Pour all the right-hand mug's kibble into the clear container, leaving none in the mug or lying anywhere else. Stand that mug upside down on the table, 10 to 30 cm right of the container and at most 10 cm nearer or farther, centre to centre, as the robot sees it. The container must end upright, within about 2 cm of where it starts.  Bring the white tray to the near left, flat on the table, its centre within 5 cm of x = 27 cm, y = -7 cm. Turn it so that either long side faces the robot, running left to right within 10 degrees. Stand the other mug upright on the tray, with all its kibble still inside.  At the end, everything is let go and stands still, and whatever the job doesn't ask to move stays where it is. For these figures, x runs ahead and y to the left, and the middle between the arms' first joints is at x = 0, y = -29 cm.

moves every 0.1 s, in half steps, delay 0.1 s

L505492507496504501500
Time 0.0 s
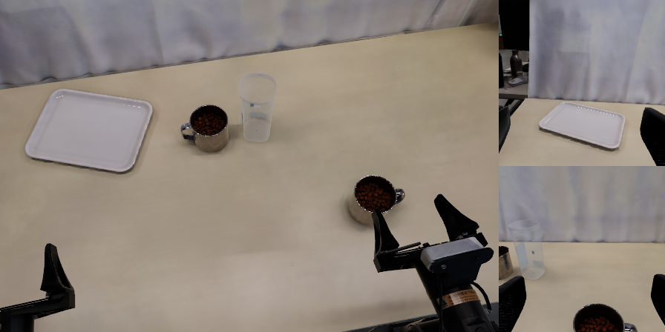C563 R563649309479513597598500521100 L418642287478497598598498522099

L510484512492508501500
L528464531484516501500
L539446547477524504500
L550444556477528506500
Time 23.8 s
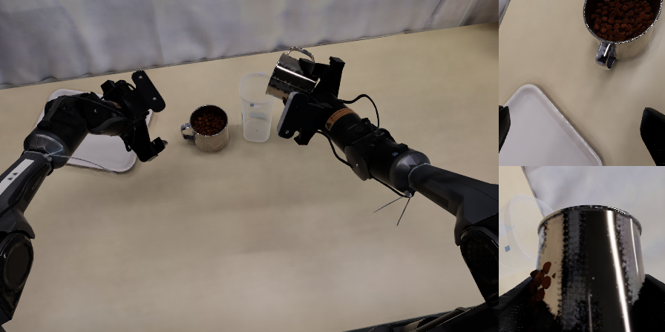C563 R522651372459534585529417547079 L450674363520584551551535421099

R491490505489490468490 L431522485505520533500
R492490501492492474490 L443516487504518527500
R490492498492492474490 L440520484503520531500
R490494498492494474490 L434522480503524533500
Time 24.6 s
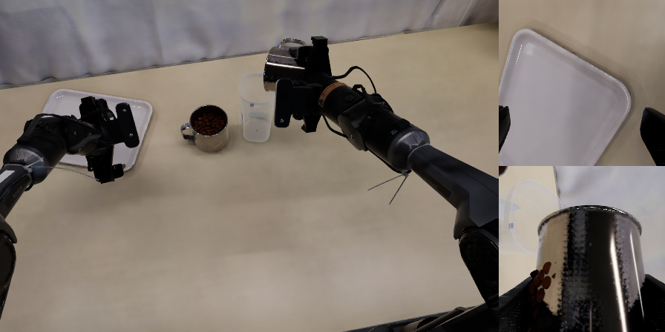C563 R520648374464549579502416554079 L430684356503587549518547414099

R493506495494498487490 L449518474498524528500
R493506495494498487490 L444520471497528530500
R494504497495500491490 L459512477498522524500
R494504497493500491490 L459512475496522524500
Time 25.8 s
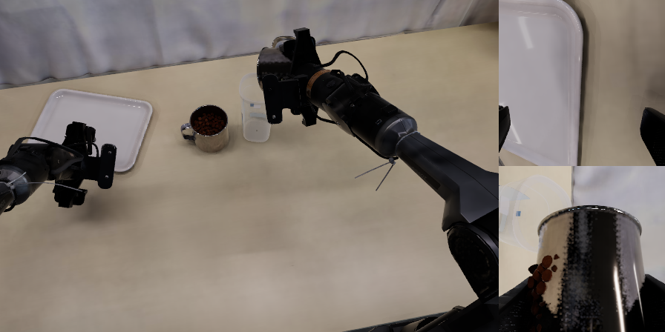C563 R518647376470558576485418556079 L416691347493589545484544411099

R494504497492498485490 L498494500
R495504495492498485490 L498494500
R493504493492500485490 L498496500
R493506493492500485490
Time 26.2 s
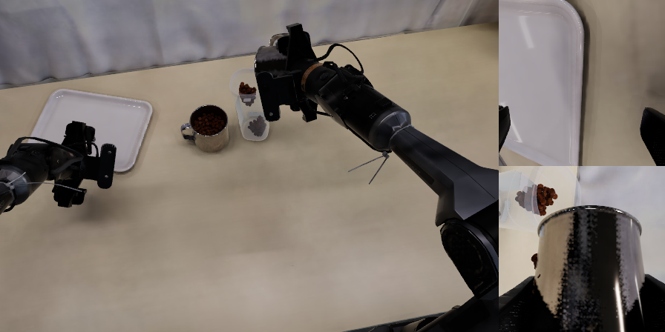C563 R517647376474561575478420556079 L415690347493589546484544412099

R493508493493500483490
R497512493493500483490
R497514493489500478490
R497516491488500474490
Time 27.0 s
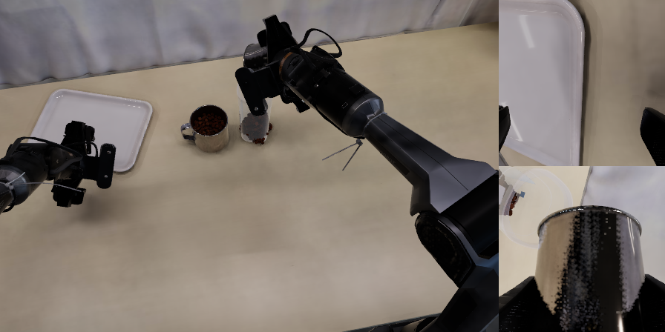C563 R512644377486567573459429558079 L415690347493589546483544412099

R500518490489504468490
R501516492491504470490
R504518490490504474490
R506518489491504482490
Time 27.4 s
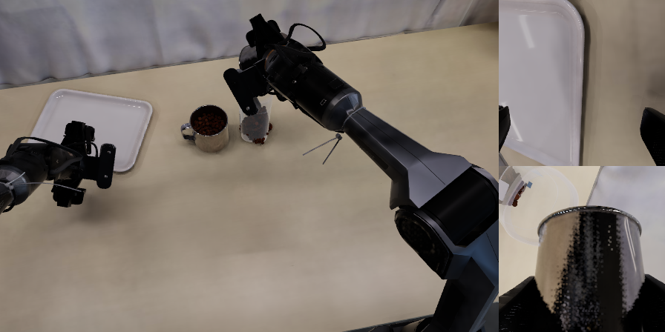C563 R511644378494570572452435559079 L415690347493589546483544412099

R510516487492504489490
R512514488493504491490
R512514488493504493490
R510514487493504493490
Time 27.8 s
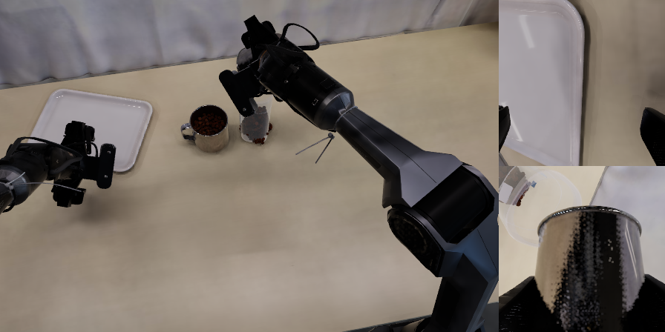C563 R510645378497571571450438560079 L415690347493589546483544412099

R507512491495502495490
R505508495
R503506496
R500506498
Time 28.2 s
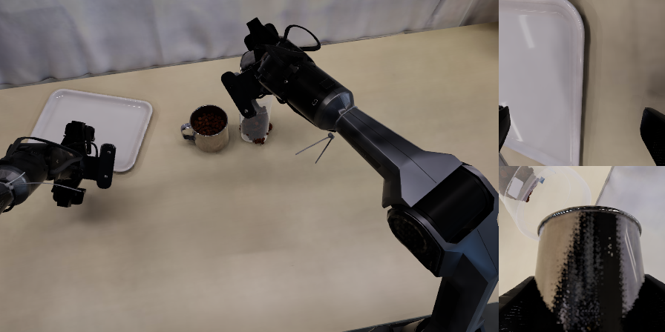C563 R512646377499572569449440562079 L415690347493589546483544412099

R500504498
R500504498
R500504498
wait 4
R500490500 L500502500500500500460
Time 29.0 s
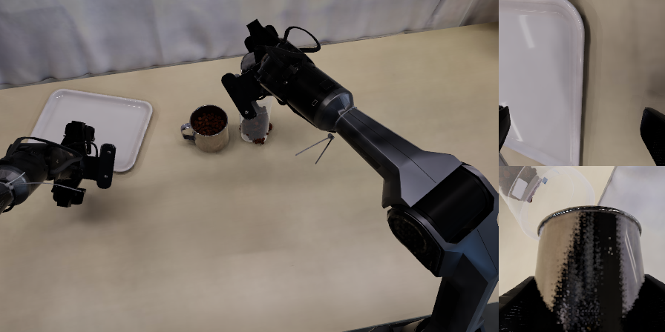C563 R512647377499572569449440562079 L415690347493589546483544412099

R500480500 L500504502500500500460
R510472502501502496490 L499508504500500500460
R519464505499502492490 L497512508500500500465
R543486509499502482490 L496518512500500500478
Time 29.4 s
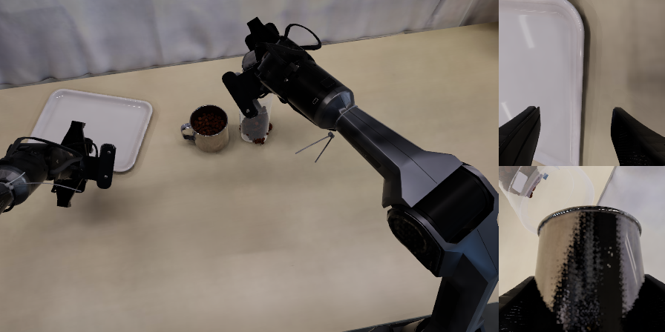C563 R513644377501572569447442562079 L415690347493589546483544412038

R561512512498502473490 L496522515502500500493
R559520513497502477490 L498516516
R567530513496502473490 L497514518
R573534511497502469490 L497514520
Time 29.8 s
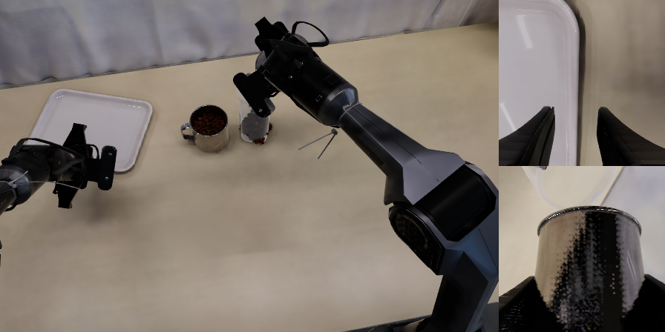C563 R520646378509573568441449562079 L415693348493589545483543412031

R573538509495502469490 L497514520
R580540508495500467490 L497516522
R582540507493500467490 L497518522
R576536506495498469490 L497518522
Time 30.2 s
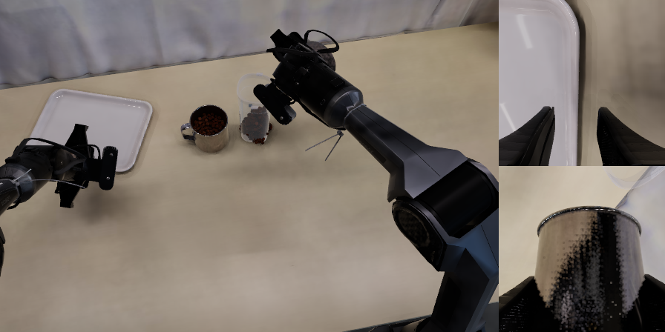C563 R533653378523572565432464564079 L414696349493589545483543412031

R574534506493498469490 L497520522
R576536504493496467490 L499520522
R568532503492496470490 L499516522
R571536499491496468490 L499514520
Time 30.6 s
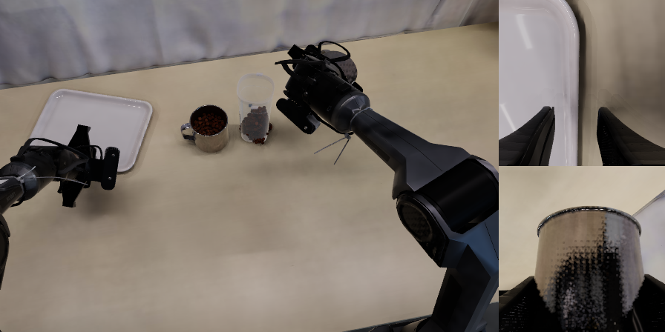C563 R544659378535570562426480564079 L414699351492589545482543412031

R573540497489494468490 L499514520
R563536498490494472490 L499510518
R553550498493496479490 L498510516
R541564498495496483490 L498510516
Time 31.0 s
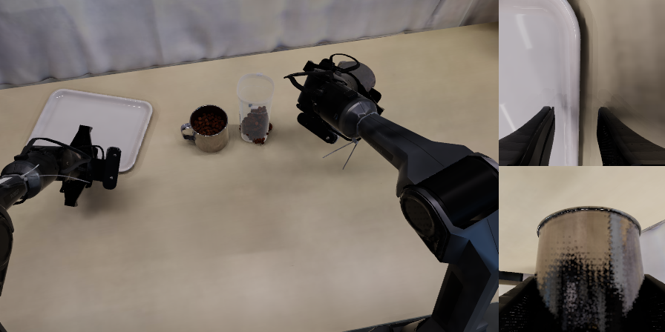C563 R554665377543568560422495562079 L414701352492589545482543412031

R530558501496498487490 L499508516
R520566503499500494490 L499508516
R512572504 L500508514
R510576504 L500506514
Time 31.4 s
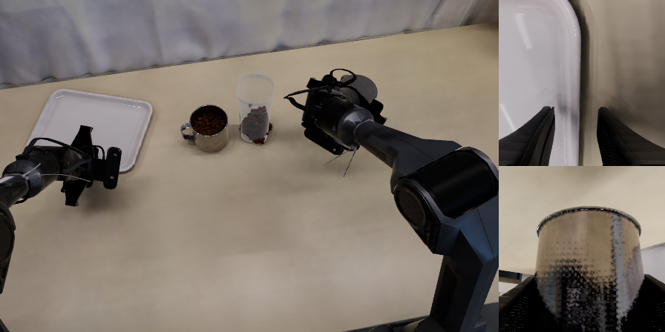C563 R556676377545567560420500560079 L414702352492589545482543412031

R508572503 L500508514
R508560503 L499506516
R508548503 L499506516
R508540501 L500508514
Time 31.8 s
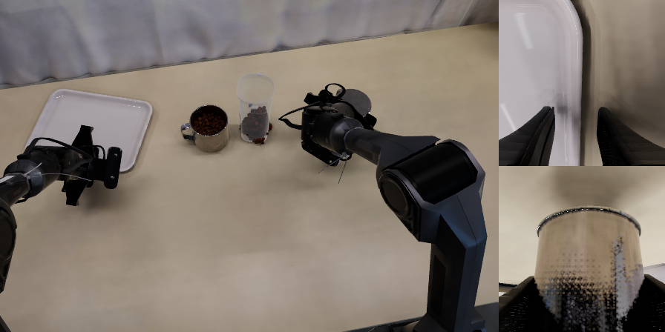C563 R556687377544567560420499560079 L414702353492589545482544412031

R508526501 L500508510
R508520501 L500508510
R508518501 L500510510
R508520499 L500512510
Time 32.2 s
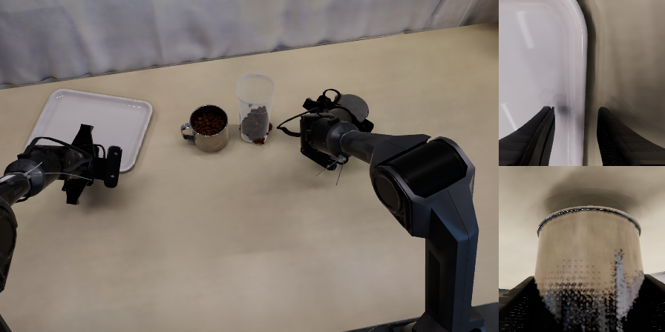C563 R556690377544567560420499560079 L414702354492589546482544412031

R508522499 L500512510
R508520499 L501512508
R508518499 L499514508
R508516499 L499516508
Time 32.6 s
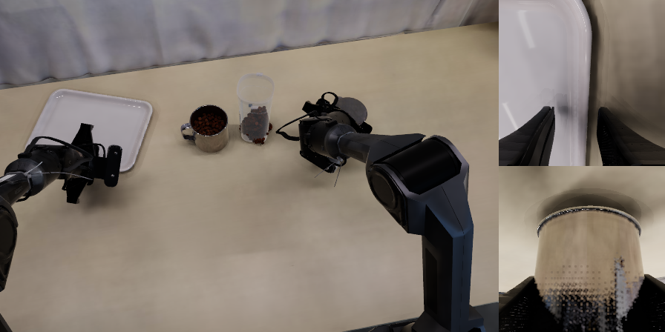C563 R556694377544567560420499560079 L413702354492588546482545412031

R508512499 L499514506
R508508499 L499514504
R508504499 L501516504498498498470
R509504497 L501516504498498498470
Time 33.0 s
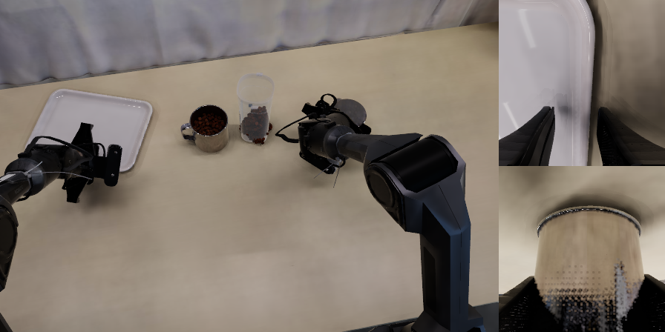C563 R556695377544567560420499560079 L413703355492588546482544412016

R509502497 L501510504500498498484
R508502499 L502512498498500500488
R506500501 L501510494496500499488
R504500501 L501510494496500499488
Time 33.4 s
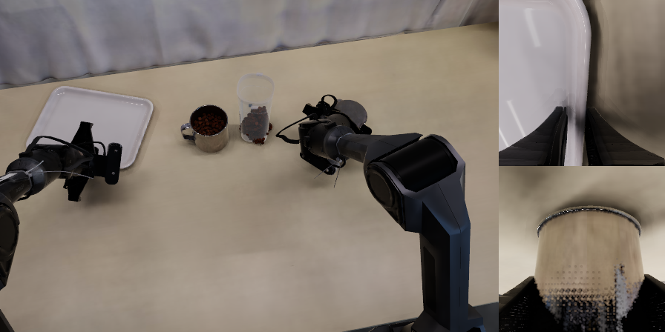C563 R557695377545567560420499561079 L413703356492587548484547413013

R502498500 L501510494
L501508494
L501506494
L501506494
L501506494
L501504494
L501504494
L501504494
L501504494
L499504496
L499504496
L501504496
L501504496
L501502496
L499502496
L501502496
L501502496
L501502496
L499502496
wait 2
R500500500500500500522 L500498498
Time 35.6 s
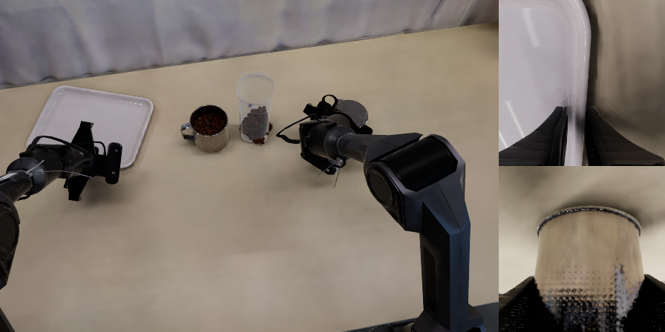C563 R557695377545566560421499561079 L413703357492587548484547413012

R500500500500500500522 L500494498
R500498500500500500516 L503486492
R498496498 L506478487
R493478493 L520478461498494500490
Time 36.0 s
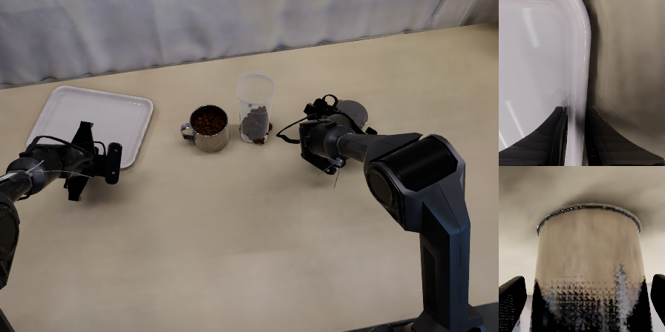C563 R558695377545566560421499561099 L413703356492588548484546413012

R490462488 L532478440500490500490
R490466488 L529482454502490500490
R488458486 L533486455504492501490
R483452481 L538486451506492499490
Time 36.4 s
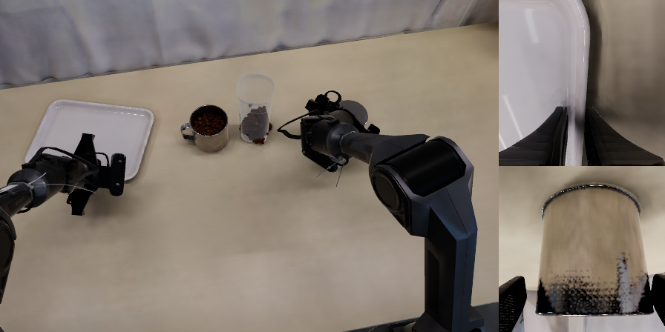C563 R558690376546566559421499562099 L417702346490589544489543410012

R481444479 L543486442506492499490
R481434479 L548486439506492499490
R483426481 L550486441508492499490
R484422483 L550486441509492497490
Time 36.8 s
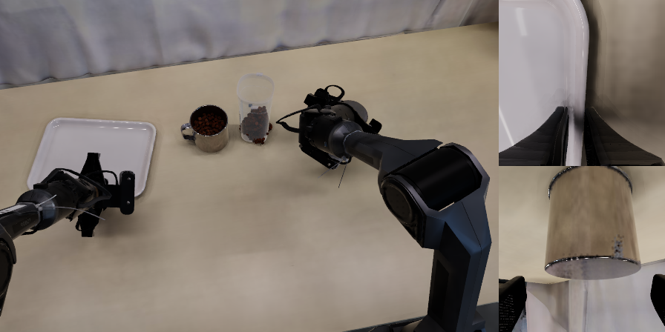C563 R556680374546566559421499562099 L423702333486590542496542409011

R486426486 L552486441509492497490
R488434486 L552484439509490497491
R488440488 L552484441509490497491
R489458492 L554484442509492497491
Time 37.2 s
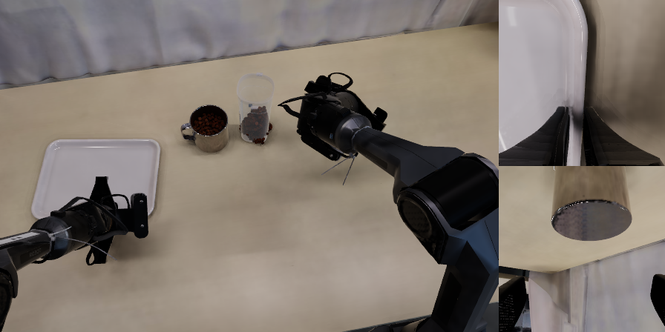C563 R555668372547566559422499562099 L429702319482590540503541409010

R489474494 L556484442509492495492
R491486495 L557484444509492493492
R490492496 L559484445509492493492
R490494496 L562484443509492491492
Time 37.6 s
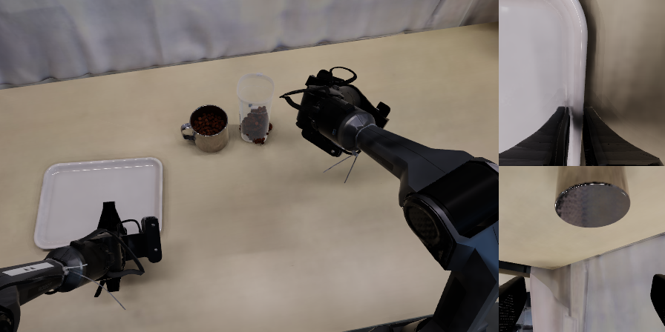C563 R555666372547566559422500562099 L435702307476589538508541409009

R490494498 L563484445510492489492
R490494498 L551486470508494487492
R490494498 L551488474508494487492
R492496499 L550490476508494487492
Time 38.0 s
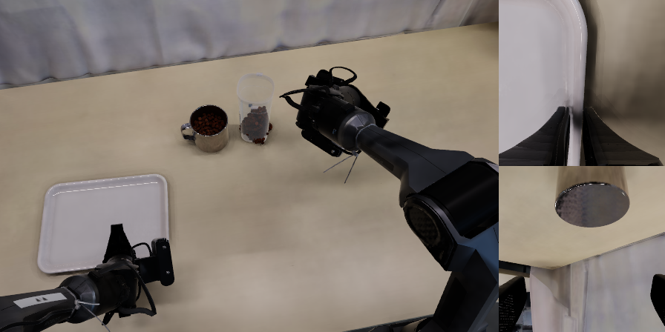C563 R554665372546566559421500562099 L439702298473588538511542410009

R494498499 L551492472506496487492
L548492475506496485492
L546492481506496487492
L543492486504498486492
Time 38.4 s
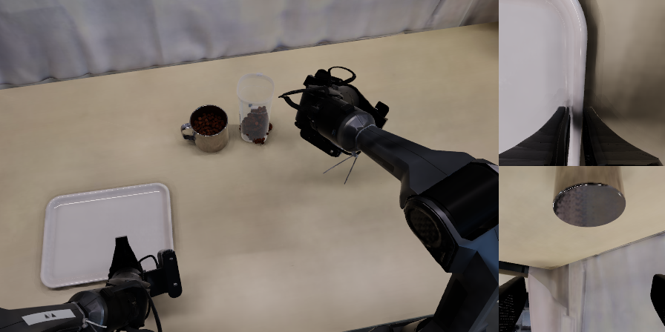C563 R554665371546566560421499561099 L442702292471588538514544411009

L542494492504498486492
L539496494504500485492
L539496494504500485492
L540498492504500485492
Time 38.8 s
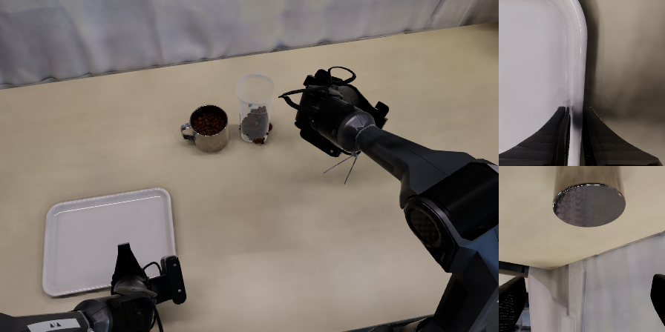C563 R554665371546566560421499561099 L444702289470587538516544412009

L540498492504500486493
L539496496502500486493
L536496502502502486493
L534496505502502484493
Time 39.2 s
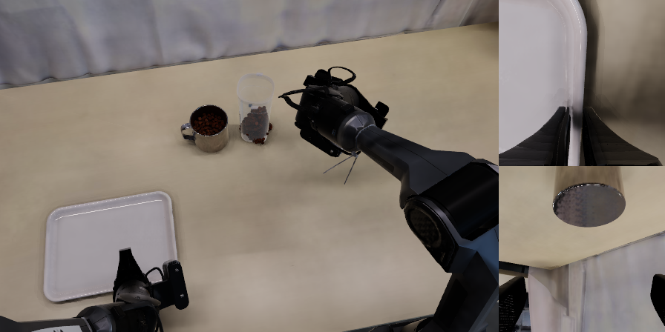C563 R554665371546566560421499561099 L444702287470587539517545412008

L533496507502502484493
L533496507502502484493
L533496507502502484493
L533498507502502486493
L531498507502502486493
L527498506502502488493
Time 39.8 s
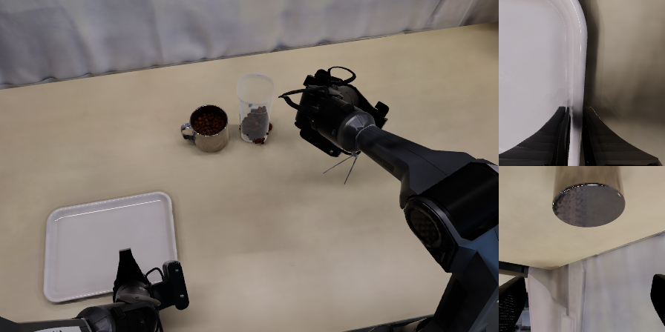C563 R553665371546566560421499561099 L445702287470587539517545412008

L523498506502502490493
L517498505501502492493
L512500504
L506500501
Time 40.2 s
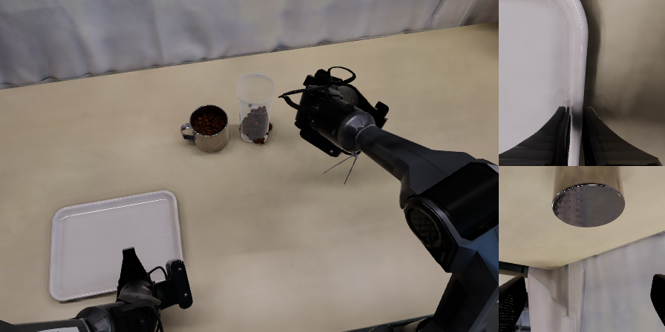C563 R553665371546566560421499561099 L448701288474588539518544412008

hold
hold
hold
hold
L498500500500500500519
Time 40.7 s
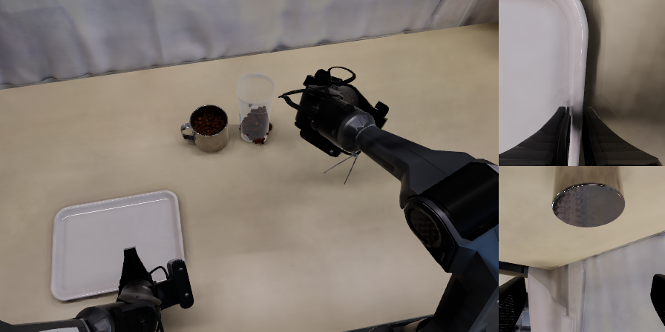C563 R553665371546566560421499561099 L448701288475588540518544412008

L498500500500500500519
L496500499500498502513
L488498500501498506500
L488498500501498506500
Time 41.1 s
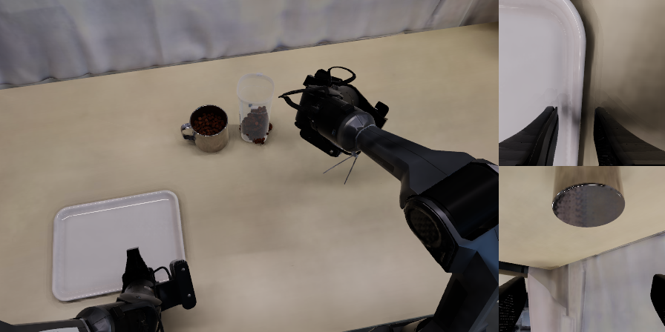C563 R553665371546566560421499561099 L450702288478589539519543412026

L486498500501498506500
L488492500
L492488499
L502468502500498502506
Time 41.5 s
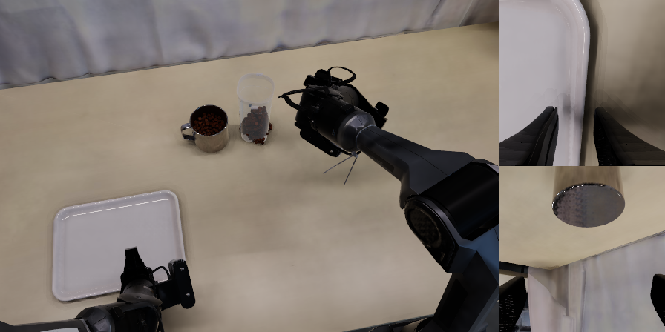C563 R553665371546566560421499561099 L449701288476589540519544413026

L510448504498498500506
L532440525495492493513
L548442544489488490510
L554458559488486486514
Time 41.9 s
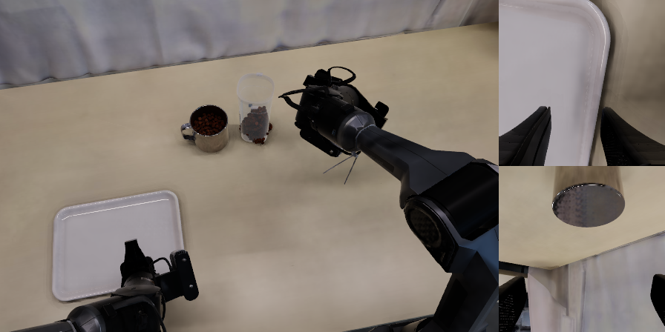C563 R553665371546566560421499561099 L454692292477590538525543413041

L551472565488486486510
L547486562486486486505
L530494543489492490500
L527494545490492488509
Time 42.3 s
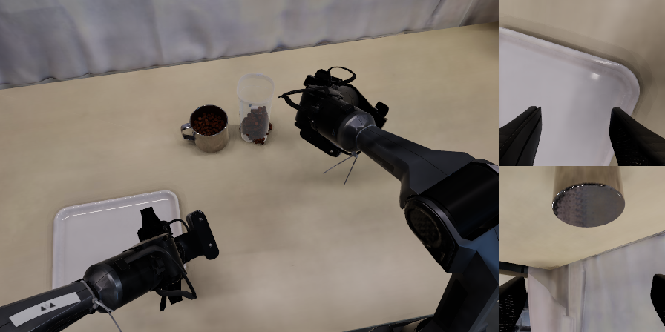C563 R553665371546566560421499561099 L462688301482593532534536413050

L528494553490492486509
L536490570490490484505
L524494550492494489500
L522496552492496487510
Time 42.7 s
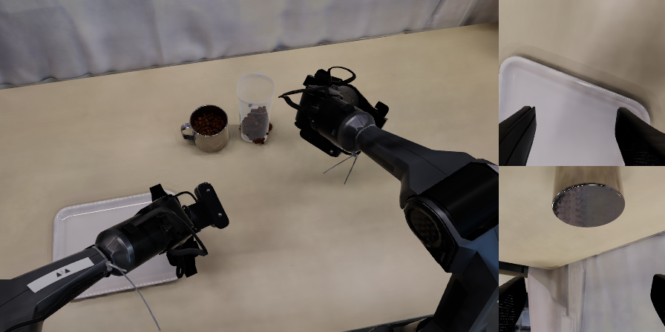C563 R553665371546566560421499561099 L468685312489596527542529414059

L521496560492496485510
L527492575491494480505
L518496553494496485500
L516496555494498485509
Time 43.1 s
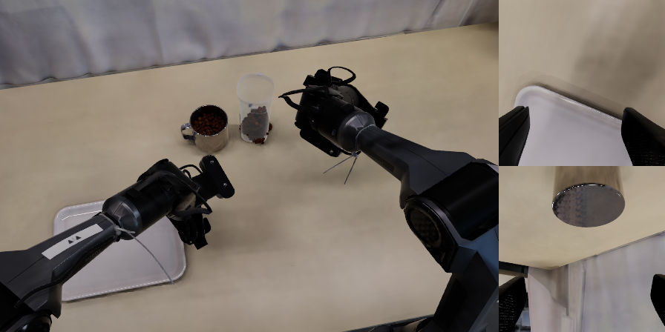C563 R553665371546566560421499561099 L473684322498597523548522415069

L514496565495498481509
L518492580496498477505
L513490587498500473510
L508492588498500473510
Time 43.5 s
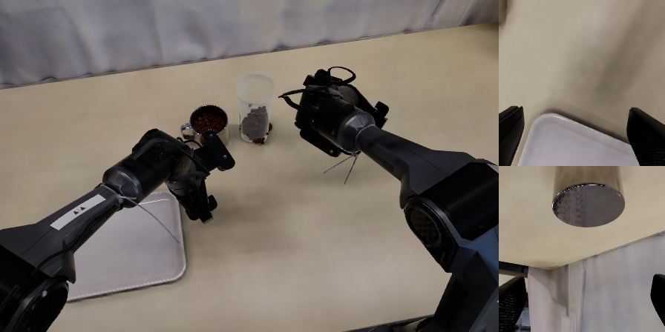C563 R553665371546566560421499561099 L476683333508597521552514416082

L506492588498502473505
L500492589500504472510
L494490588504504472509
L490490588506504473500
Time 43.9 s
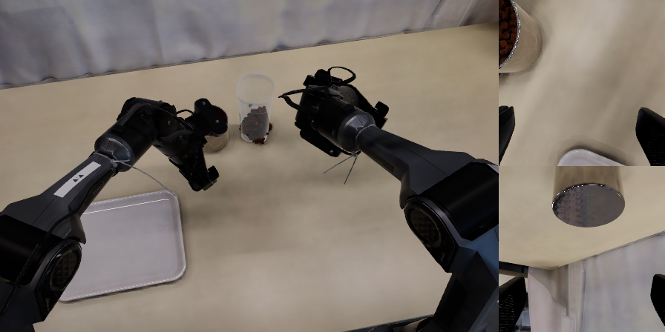C563 R553665371546566560421499561099 L477682346521596521553506416094

L492494562505504481500
L490494553505504483500
L487496546506504485500
L489494547506504485500
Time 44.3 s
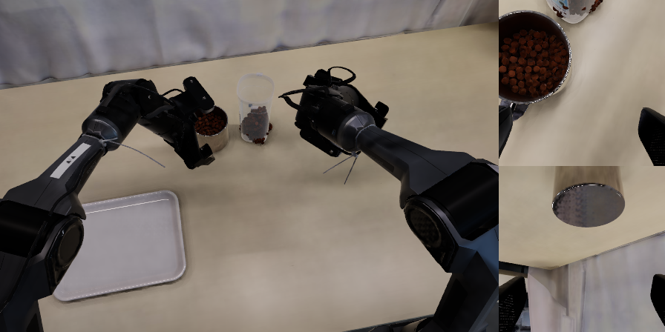C563 R553665371546566560421499561099 L475680357534591523553502415096

L485494544506502485500
L486496538506502489500
L489498531505502491500
L490498525503502492500
